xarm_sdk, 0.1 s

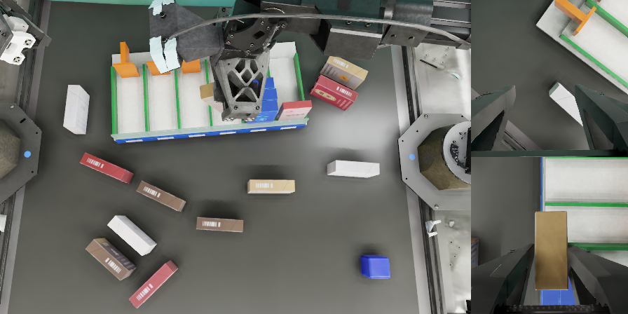R 72 7 200, -6 29 -95, 99 13 -2, 19. L 161 298 216, 31 -32 -90, -73 -69 0, 42. Camera -137 -3 677, 21 -3 -98, 1 -100 4
right.set_servo_cartesian([71.8, 6.5, 200.4, -178.6, -17.4, 96.8])
right.set_gripper_position(293)
left.set_servo_cartesian([161.2, 298.5, 215.6, -179.7, -26.4, -46.7])
left.set_gripper_position(635)

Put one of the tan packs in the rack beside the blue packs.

right.set_servo_cartesian([78.0, 14.3, 189.3, -179.6, -20.5, 97.0])
right.set_gripper_position(107)
left.set_servo_cartesian([161.1, 298.6, 215.3, -179.7, -26.4, -46.6])
left.set_gripper_position(642)
